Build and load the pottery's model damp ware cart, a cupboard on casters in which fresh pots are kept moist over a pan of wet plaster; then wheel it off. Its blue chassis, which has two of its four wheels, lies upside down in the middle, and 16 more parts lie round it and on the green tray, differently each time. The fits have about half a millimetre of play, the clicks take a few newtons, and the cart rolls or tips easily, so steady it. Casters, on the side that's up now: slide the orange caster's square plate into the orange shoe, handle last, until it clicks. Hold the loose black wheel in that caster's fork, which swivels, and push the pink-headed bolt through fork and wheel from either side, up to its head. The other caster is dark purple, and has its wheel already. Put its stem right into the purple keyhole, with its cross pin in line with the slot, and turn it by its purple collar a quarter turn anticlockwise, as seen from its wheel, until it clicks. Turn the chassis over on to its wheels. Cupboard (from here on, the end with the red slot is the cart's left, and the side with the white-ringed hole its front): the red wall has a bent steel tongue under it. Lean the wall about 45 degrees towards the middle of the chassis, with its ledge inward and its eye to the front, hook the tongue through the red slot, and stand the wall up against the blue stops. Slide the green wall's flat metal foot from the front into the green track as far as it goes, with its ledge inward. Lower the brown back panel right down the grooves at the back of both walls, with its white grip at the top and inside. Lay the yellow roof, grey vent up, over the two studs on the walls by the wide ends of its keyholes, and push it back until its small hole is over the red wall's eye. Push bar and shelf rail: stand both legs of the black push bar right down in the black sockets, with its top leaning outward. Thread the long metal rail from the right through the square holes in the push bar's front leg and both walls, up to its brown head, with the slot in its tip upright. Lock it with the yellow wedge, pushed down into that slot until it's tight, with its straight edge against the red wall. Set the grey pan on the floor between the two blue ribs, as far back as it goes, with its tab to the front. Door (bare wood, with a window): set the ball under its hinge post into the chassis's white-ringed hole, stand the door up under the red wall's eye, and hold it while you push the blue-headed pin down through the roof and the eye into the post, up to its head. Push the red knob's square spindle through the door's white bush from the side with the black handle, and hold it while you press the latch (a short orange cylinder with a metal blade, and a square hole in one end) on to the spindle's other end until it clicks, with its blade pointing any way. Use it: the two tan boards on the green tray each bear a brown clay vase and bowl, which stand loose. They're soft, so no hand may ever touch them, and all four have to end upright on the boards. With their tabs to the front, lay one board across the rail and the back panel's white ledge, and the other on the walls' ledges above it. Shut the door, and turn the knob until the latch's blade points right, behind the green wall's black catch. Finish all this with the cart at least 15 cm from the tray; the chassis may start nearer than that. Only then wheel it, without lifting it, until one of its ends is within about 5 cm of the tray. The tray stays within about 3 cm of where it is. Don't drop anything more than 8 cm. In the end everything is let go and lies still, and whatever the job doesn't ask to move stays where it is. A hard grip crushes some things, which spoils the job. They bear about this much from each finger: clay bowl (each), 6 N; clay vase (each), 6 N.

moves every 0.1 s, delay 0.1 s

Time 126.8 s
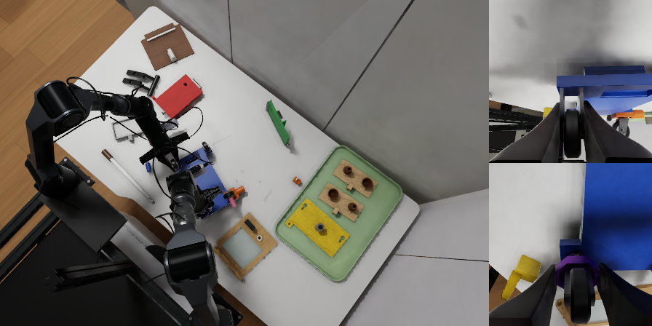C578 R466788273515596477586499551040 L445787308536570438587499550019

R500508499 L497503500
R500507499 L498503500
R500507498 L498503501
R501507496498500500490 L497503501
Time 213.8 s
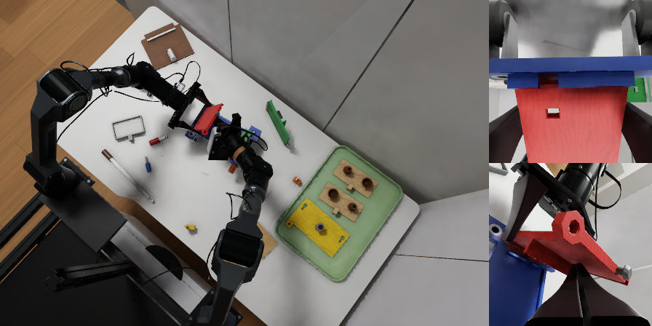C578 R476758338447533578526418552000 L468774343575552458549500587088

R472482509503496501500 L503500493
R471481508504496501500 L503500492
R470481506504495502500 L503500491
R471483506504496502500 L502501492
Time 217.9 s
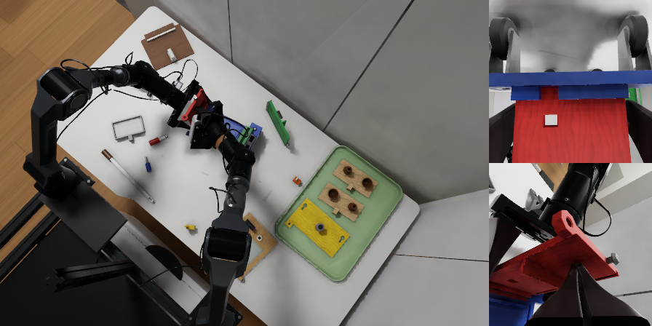C578 R464753345446531578525417551000 L467776346575553461547500588099

R508509504497504499500 L501494497
R510509504498504499500 L501493497
R510510503498504499500 L501493497
R510510502498504498500 L501494498
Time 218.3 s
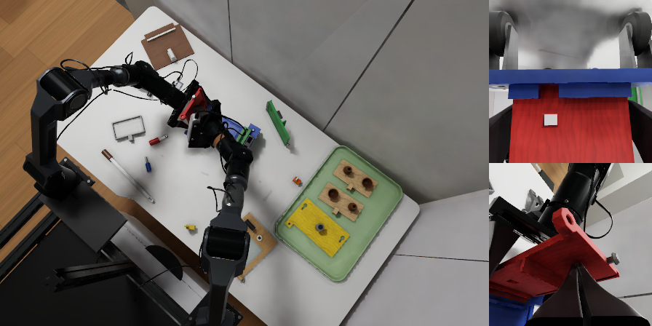C578 R463753345446532578525417551000 L467775346575553460547500588099

R510509502498504498500 L501496498
R510509502498504499500 L501496498
R510509502497504499500 L501496498
R510509502497504498500 L501496498
R510509502497504499500 L501496498
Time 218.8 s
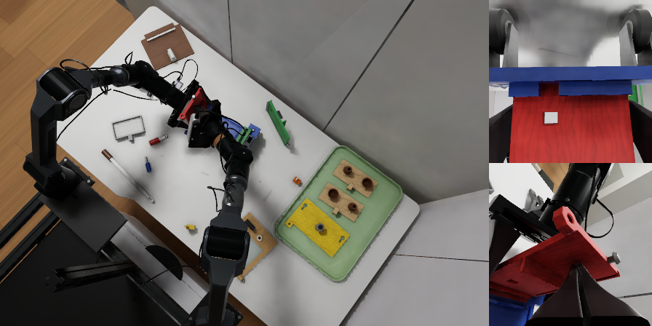C578 R463753346446532578525417551000 L467775345575553460547500588099

R510509502498504498500 L501496499
R510509501498504498500 L501497499
R510509501498504498500
R510509501498504498500
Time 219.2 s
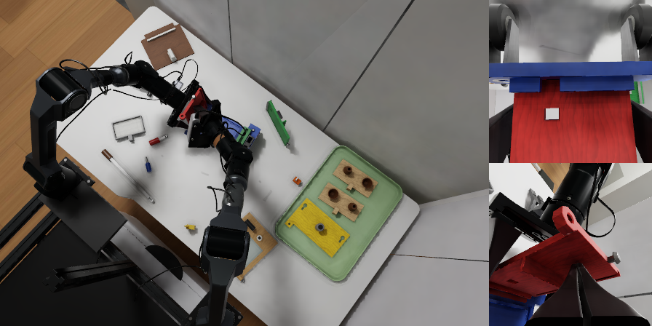C578 R463753346446532578525417551000 L467774345575552460548499588099

R510509501497504498500
R510509501497504499500
R510509501497504499500
R510509501497503499500
R510509501498503499500
R510509501498504498500
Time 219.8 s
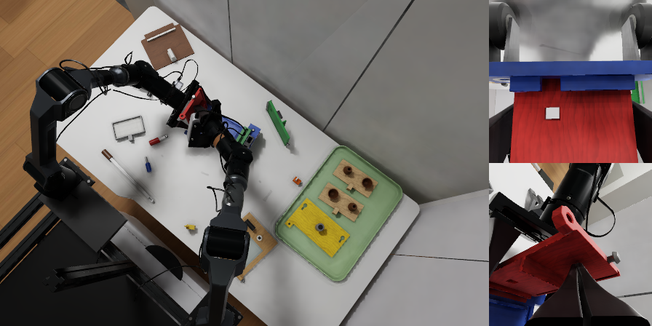C578 R463753346446532578525418551000 L467774345575552460548500588099

R510509501498503498500
R510509501498503498500
R510509501497504499500
R510509501497504499500
R510509501498504499500
R510509501498503498500
R517509497497504498500 L494496504
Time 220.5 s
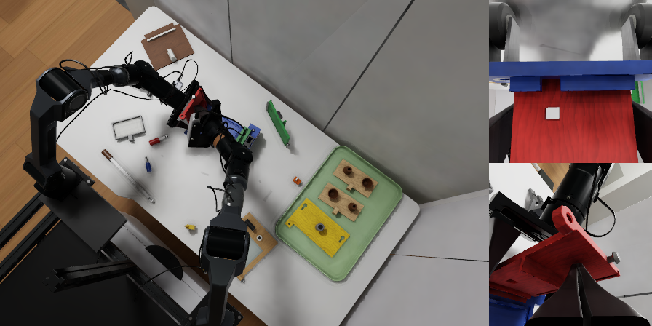C578 R463753346446532578525417551000 L467774345575552460548500588099

R523510493497504498500 L488491507
R535511490497505498500 L477488512502501501500
R544509488498506497500 L468489517504503502500
R551505494500511496526 L463496517508506504460
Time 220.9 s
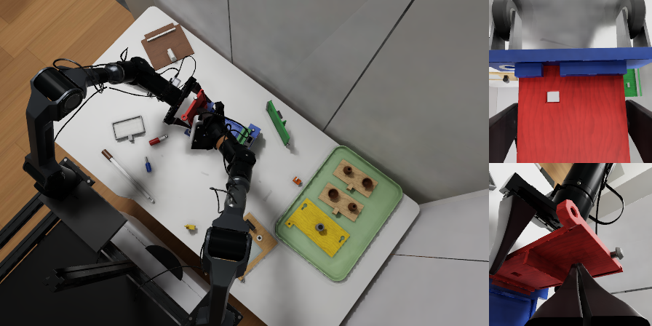C578 R467754344447532579526418551000 L464770347575552459548498588099

R554503501501515496526 L462502515510508506460
R548502505501515496518 L468505512510508506466
R550502507500517496500 L470507511511509506486
R553502508500519496500 L469508513512510506495
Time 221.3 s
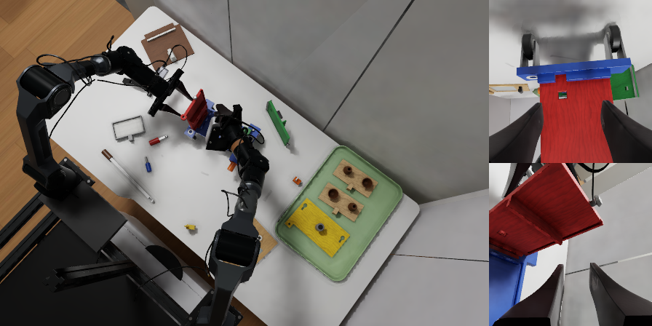C578 R480753345457531585528416546025 L453770351570559459555494584055

R554502508500519496500 L470507515513511506500
R557502507499520496500 L469508517513511506500
R560502506498521496500 L467508518514511507500
R557502504498520497500 L469508517513510507500
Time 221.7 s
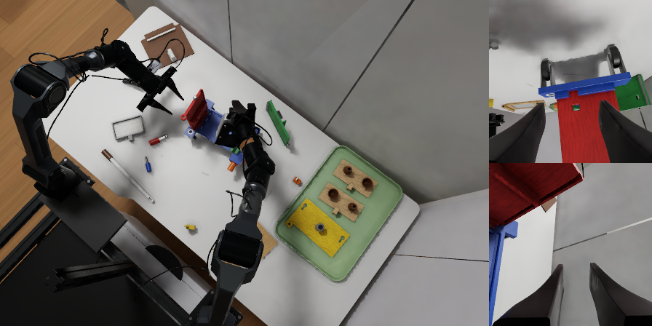C578 R490753347469531590532414540025 L446771354562567459563489577053

R558504502497520497500 L470507517513511507500
R559505500497521497500 L471506516513512507500
R558507498496520497500 L472506515513511506500
R558510495494521498500 L475505514513512506500
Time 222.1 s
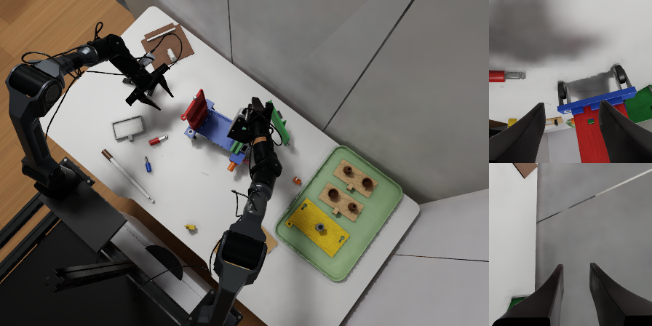C578 R506752349489532594537413533025 L436774358551577461574485565053

R559512492493521499500 L477504512513513505500
R555514491493520500500 L480503511512513504500
R555517488491520500500 L482502509512514504500
R556519485490520501500 L484501508513515504500
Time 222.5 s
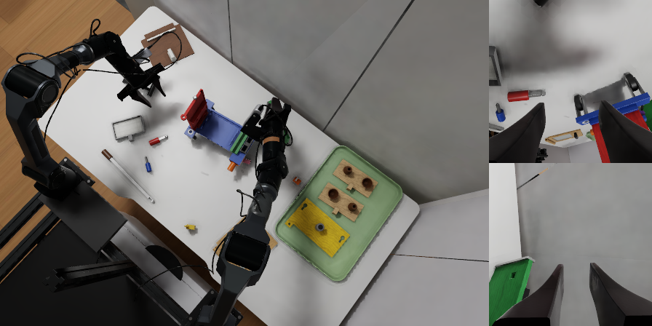C578 R520752349508535594542414528025 L429774360542583464583482553053

R551520484490518502500 L487500507512513503500
R550522481489519503500 L489499505512515502500
R550525478488519505500 L491500504512516502500
R543524479488517504500 L493501503511515502500
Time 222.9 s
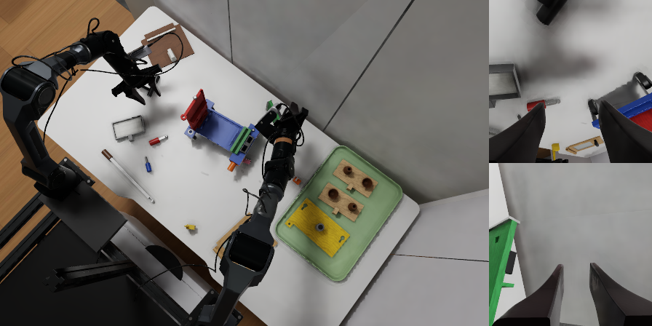C578 R532755347521540589548416527025 L425774361535588467589479540053

R540526475487517507500 L493501502511516502500
R541529471486517509500 L494500502513518502500
R533526475488514508500 L495501502511514501500
R529529473487513511500 L496501501511516501500
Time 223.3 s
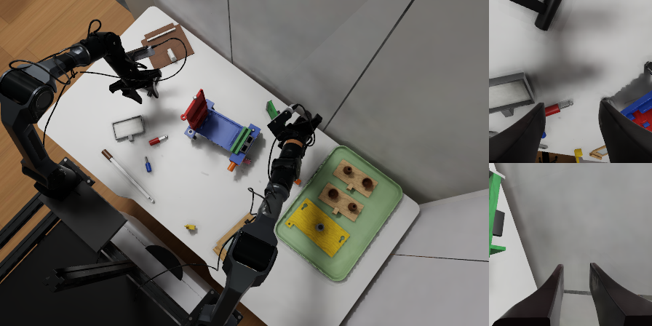C578 R544760341534551579557422526025 L424772361528591471595477519053

R527531469486514514500 L497500500512518501500
R521534467484512518500 L498499499513521500500
R514536466484511521500 L499498498514523500500
R505534469485507523500 L501497498514523500500
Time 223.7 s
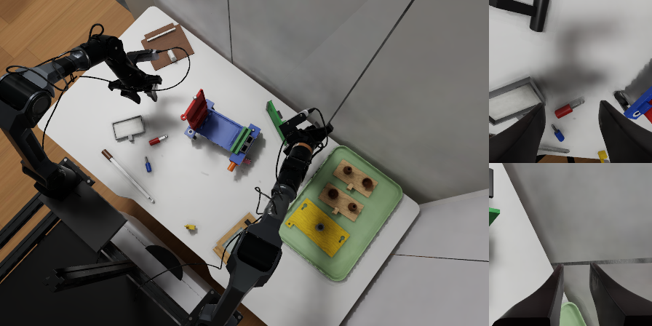C578 R550767334535565568571434526025 L423771359522594475597476498053

R497531472486504524500 L501497497513523500500
R488525477489501526500 L502497496513523499500
R482520481492499527500 L503497496513524499500
R477514486495496527500 L504497495513524499500
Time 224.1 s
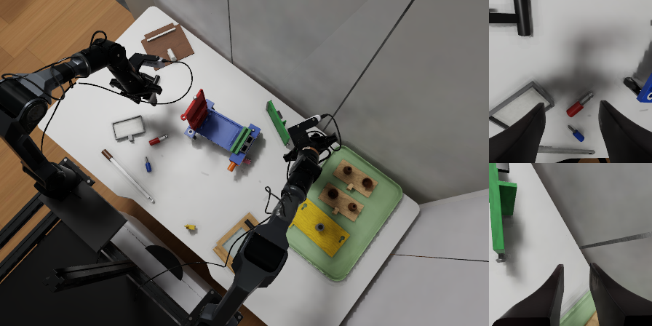C578 R550772329524577559584453528025 L423769356518596480594477475053

R473508490497493527500 L505497494512524499500
R471501494500491526500 L506496494512524499500
R470496497503490525500 L506496494512524498500
R472493498505490522500 L506496493512524498500
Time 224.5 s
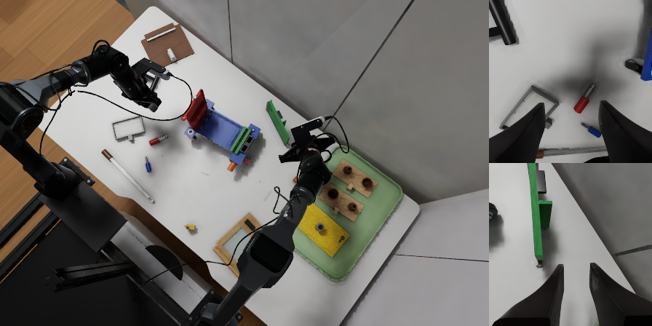C578 R541773328496580559593480532025 L425767352515598486582480446053

R475491500506490519500 L506496493512525498500
R478494502505491516500 L507496492511525498500
R481497503504492513500 L508496492511525498500
R486503502502494509500 L508496492510523498500
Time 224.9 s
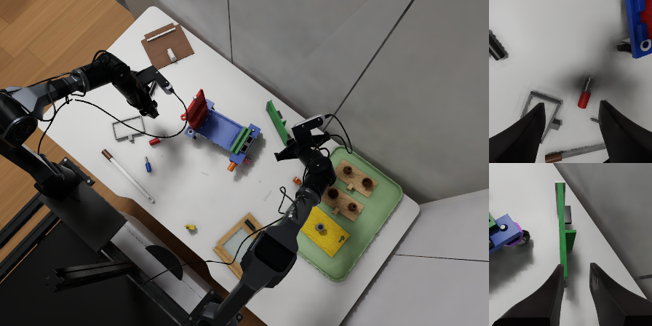C578 R534769331479573565592493538025 L427765348514599491564484425053

R490508500500496506500 L507497493510520498500
R494509499499497504500 L505498495509517498500
R495508497499498503500 L504500499507511498500
R495506496499498503500 L504500500506510498500
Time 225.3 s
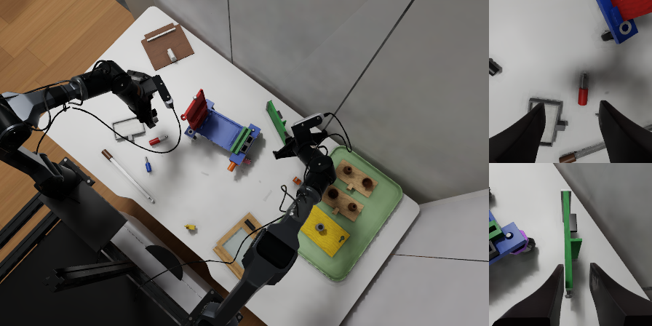C578 R533770332475571566592496540025 L428764344514599495547489412053

R496504495499498503500 L504499500506510498500
R496505494498497503500 L504499498506512498500
R496505494498497503500 L505499498507513498500
R496505494498498503500 L504500500505510499500
